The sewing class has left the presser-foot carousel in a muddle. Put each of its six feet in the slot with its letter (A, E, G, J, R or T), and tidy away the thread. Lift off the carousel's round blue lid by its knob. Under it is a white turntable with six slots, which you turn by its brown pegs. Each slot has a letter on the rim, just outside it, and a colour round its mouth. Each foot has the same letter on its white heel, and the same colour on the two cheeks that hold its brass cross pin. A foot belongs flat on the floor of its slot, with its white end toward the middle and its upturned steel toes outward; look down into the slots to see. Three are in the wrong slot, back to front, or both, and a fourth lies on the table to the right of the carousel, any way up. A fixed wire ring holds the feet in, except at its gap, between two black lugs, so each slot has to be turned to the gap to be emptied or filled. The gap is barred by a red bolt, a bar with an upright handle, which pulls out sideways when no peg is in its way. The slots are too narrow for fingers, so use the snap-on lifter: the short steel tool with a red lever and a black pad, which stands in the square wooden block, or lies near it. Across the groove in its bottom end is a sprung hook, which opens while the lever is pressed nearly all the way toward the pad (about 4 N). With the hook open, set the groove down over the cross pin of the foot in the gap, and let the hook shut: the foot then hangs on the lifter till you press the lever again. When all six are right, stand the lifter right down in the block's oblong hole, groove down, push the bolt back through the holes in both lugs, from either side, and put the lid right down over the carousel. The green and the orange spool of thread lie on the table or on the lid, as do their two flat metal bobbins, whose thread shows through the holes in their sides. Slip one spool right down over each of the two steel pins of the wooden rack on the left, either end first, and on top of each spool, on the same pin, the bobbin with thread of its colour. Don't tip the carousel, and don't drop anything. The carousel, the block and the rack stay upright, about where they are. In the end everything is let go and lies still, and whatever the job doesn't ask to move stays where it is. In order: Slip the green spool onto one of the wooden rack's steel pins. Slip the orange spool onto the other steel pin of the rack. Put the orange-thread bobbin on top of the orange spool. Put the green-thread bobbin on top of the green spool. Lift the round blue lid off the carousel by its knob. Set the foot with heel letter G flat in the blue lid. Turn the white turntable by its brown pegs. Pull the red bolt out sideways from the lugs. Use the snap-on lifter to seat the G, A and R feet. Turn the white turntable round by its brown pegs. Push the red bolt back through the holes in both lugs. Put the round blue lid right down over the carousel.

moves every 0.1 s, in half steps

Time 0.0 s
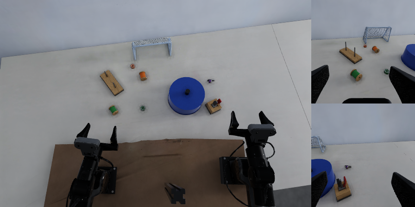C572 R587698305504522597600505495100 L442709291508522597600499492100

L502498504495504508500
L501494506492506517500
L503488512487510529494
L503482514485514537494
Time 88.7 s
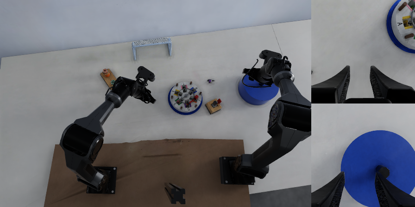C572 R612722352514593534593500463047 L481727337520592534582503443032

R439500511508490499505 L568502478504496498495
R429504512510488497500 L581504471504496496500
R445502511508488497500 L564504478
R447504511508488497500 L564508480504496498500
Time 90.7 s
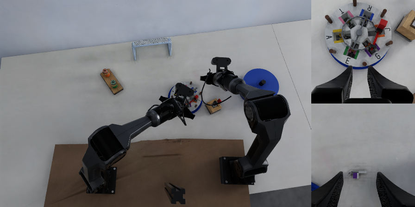C572 R570737360505585553599501488050 L520729321521589540586503449024

R488512501500496496500 L514508495
R492508501 L512506495
R496510502 L510506497
R500512502 L508506499
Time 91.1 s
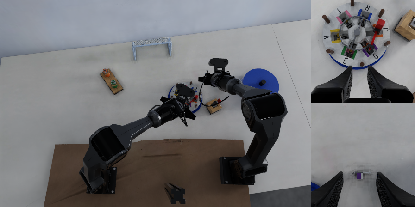C572 R569740361505585553599501489050 L521729320521589540586503449024

R502510500 L506506499
R504504500 L506506499
R504502498 L506506499
R504500498 L506506501
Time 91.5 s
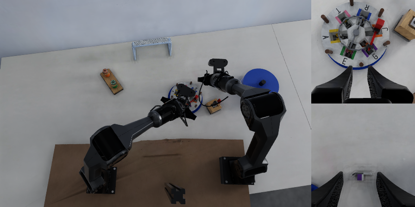C572 R568740361505584554599501489050 L522730320521589540586503449024

R504500498 L504504500
R504500498
R504500498
R504500498
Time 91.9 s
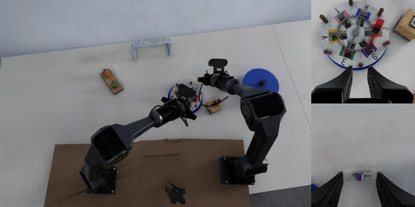C572 R568740361505584554599500490050 L522730320521589540586503448024

R504500498
R504500498500500498505
hold
hold
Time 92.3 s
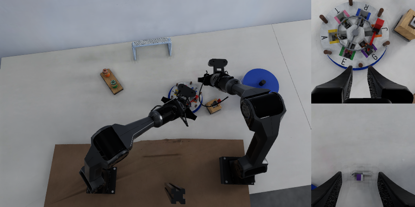C572 R569740361505584554600500490054 L522730320521589540586503448024

hold
hold
R502510502500502500500
R502520504
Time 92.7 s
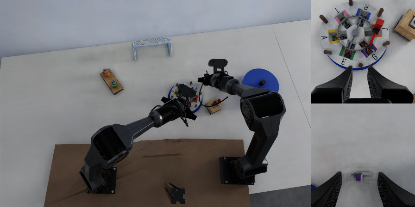C572 R569741361506584554599499490054 L522730320521589540586503448024

R503524506500504502500
R501522506
R499514508
R495512510502502502500
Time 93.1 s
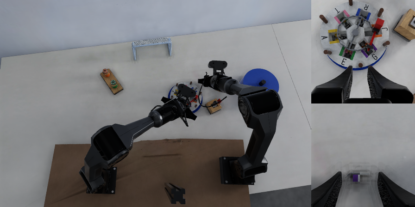C572 R570745361508585553599498488054 L522730320521589540586503448024

R495514510
R495512512
R495508512
R493504513
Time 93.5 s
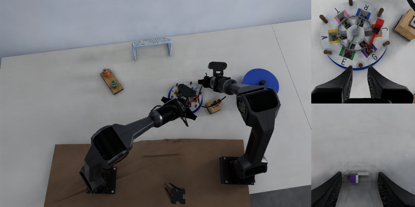C572 R571747361509585552599498487054 L522730320521589540586503448024

R493500513
R493498513
R493496513
R491496513
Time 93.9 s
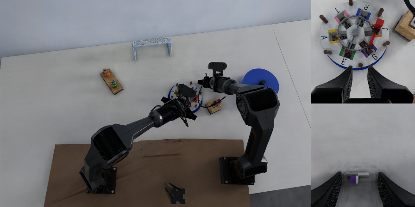C572 R571748361509585552599498487054 L522730320521589540586503448024

R491494511
R493494511
R495496510
R495496506
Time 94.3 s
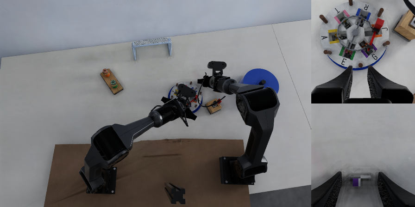C572 R570748362507584553599499487054 L522730320521589540586503448024

R498498504
hold
hold
hold
hold
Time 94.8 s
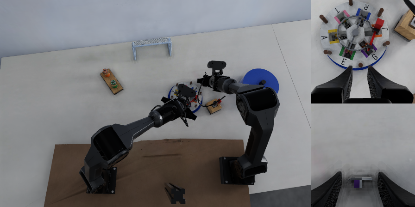C572 R569747362507584554599500487054 L522730320521589540586503448024

R500502498500500500476
R500500498500500500476
R500500498500500500487
R500500498500500500495
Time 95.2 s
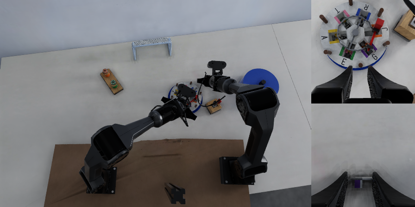C572 R569747362507584554599500487036 L522730320521589540586503448024

R500502498500500500495
R500500498500500500495
R502490498500498500505
R502482498
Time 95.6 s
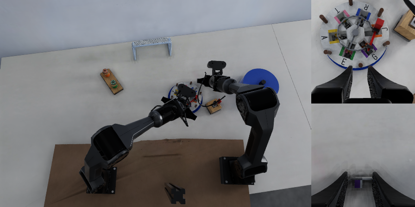C572 R569747362507584554599500488036 L522730320521589540586503448024

R500472498
R502464498
R504462498496494496500
R510462499495488492500
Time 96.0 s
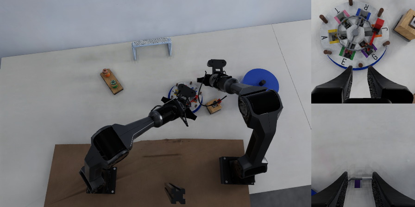C572 R568743362505585552600499491036 L522730320521589540586503448024

R512462497493482487500
R514462499493482487500
R516460497489474485500
R516456497487466483500
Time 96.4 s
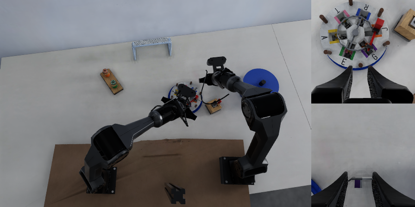C572 R570738361506588548600491504036 L522730320521589540586503448024

R519458494486462481500
R517464491484460480500
R519470492484458478500
R517472491484458478500
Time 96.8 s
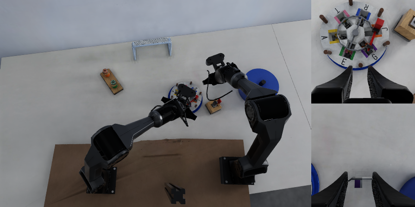C572 R573734359505592540594482528036 L522730320521589540586503448024

R519476494484458478500
R517478493484460480500
R517482493486460481500
R517486491484460480500
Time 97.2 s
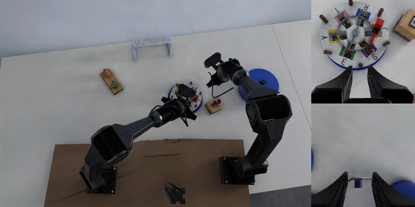C572 R576731358507594533582476552036 L522730320521589540586503448024

R519490492484460480500
R519492492484460480500
R521496490484460478500
R521500490482458476500
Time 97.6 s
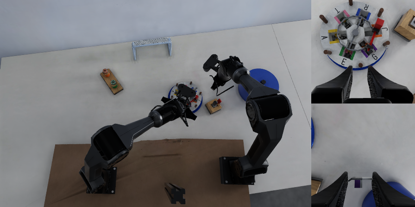C572 R578730357510596526566474571036 L522730320521589540586503448024

R523500492482458476500
R521502492482456476500
R519504492482456478500
R517504489482456478500
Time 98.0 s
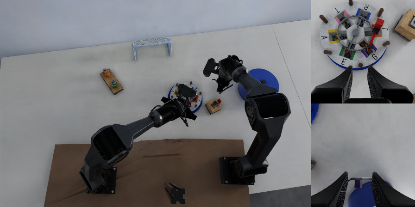C572 R581731356516597520544475586036 L522730320521589540586503448024

R517508489482458476500
R517510489482458476500
R517514491482456476500
R519518490480456476500
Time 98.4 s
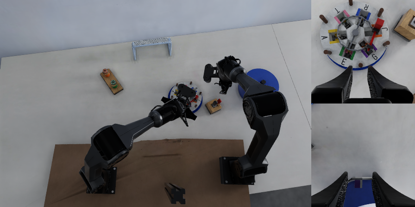C572 R583732356522596516520479596036 L522730320521589540586503448024

R519526490480456476500
R519532486480458476500
R518540483480458476500
R518542483480460478500
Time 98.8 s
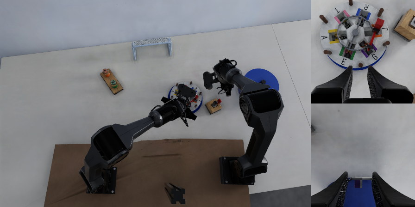C572 R586737355531594513495488599036 L522730320521589540586503448024

R513534487485470483500
R507530491491480489500
R505526494495488493500
R503526494496492498500
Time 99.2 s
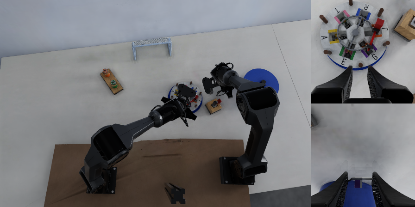C572 R587741354535593512484494598036 L522730320521589540586503448024

R503524494496494498500
R503522494496494498500
R503520494
R503522494
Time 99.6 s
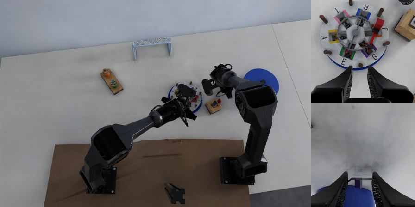C572 R587744355535593512481494598036 L522730320521589540586503448024

R503518492
R501512492
R501506494
R501504494
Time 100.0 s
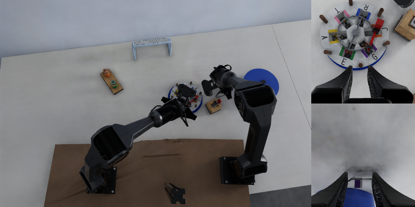C572 R587746354535593512480495598036 L522730320521589540586503448024

R501504494
R503504494
R503504494
R502504496
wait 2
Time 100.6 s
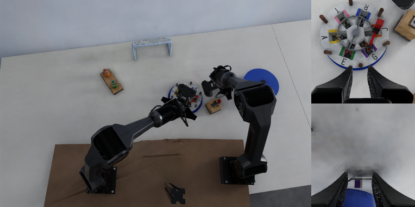C572 R587746354535593512480495598036 L522730320521589540586503448024

hold
hold
R500500500500500500519 L503526508
R500500500500500500519 L509552517500498498500
R496470498500500500512 L504546518500500498500
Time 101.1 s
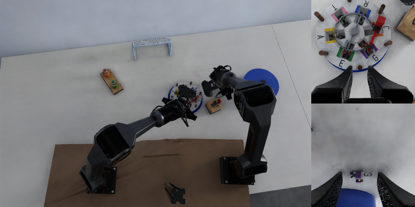C572 R587746354535593512480495598053 L523734321521590540585503448024

R492440497 L499526516
R490430497 L493508509500504498500
R492448497 L470502521500520498500
R494470501 L451504534502536500500
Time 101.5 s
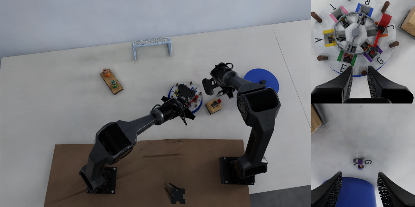C572 R586739353536593511480496598054 L521737324523590538582503443024

R496482504 L446500541502546500500
R495486506 L452494546502548498500
R495486506 L464492549502550498500
R495486506 L472490550502552498500
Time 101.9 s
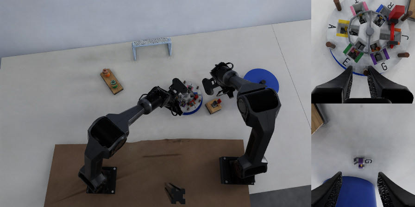C572 R586738353536593511480496598054 L513737332532590530564503423024

R496488504 L481492553502552498500
R498492504 L485494555502552498500
L493494556502550498500
L499494554502550498500
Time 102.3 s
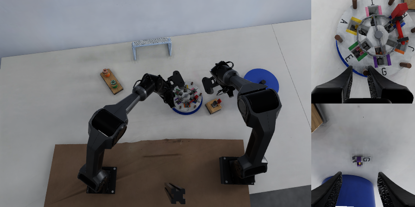C572 R586737354535593511481495598054 L512737343540589520539503408024

L506494549502546500500
L508494543500540500500
L506496527500526498500
L501496512498512498500
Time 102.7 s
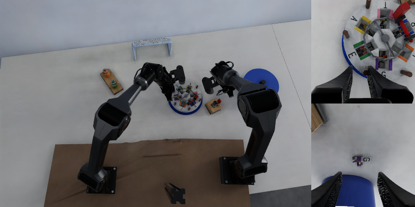C572 R586737354535593511481495598054 L514737350543590512519504402024

L500496504
L496486502
L492478501
L490474501
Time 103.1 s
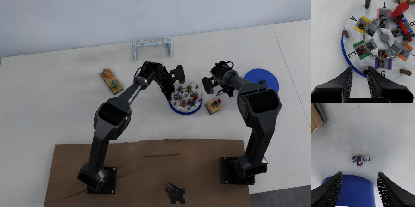C572 R586737354535593511481495598054 L513736350543590510518502402024

L490472501
L492466501
L494466501
L494466501
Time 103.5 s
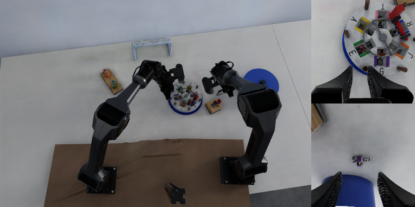C572 R586737354535593511481495598054 L513734350543590510518502402024

L492468501
L492476501
L494480501
L496484502
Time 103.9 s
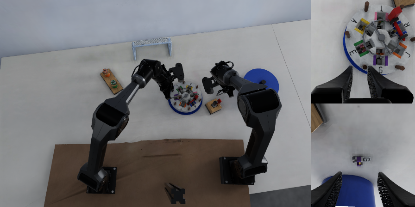C572 R586737354535593511481495598054 L512732350543590510518502402024

L496486502
L496484504
L496484504
L496488502
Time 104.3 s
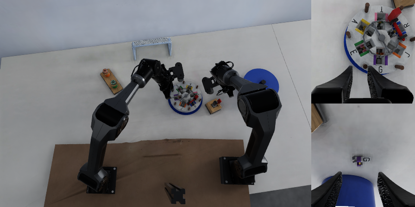C572 R586737354535593511481495598054 L512731350544589510518503402024

L498492500
hold
hold
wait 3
L503502488500492500500
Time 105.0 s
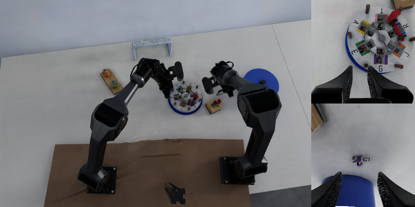C572 R586737354535593511481495598054 L511730350544589511519503402024

L504502476500482498500
L507502464500468498500
L516500455502460498500
L518500451502456498500
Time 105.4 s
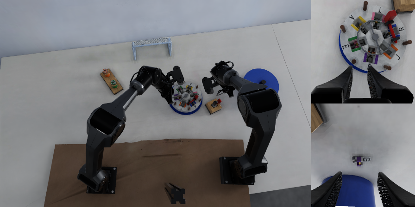C572 R586737354535593511481495598054 L511730342541590516536501407024

L518498451504456498500
L516498453504454498500
L516498455504454498500
L513498463504462498500
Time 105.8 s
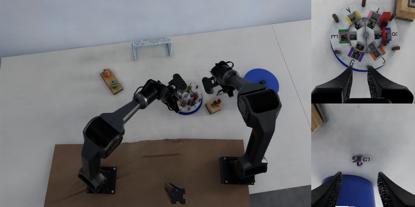C572 R586737354535593511481495598054 L513730332535590526558501419024

L510498473506470499500
L509498485506480499500
L509498491506486499500
L514522503504494498500
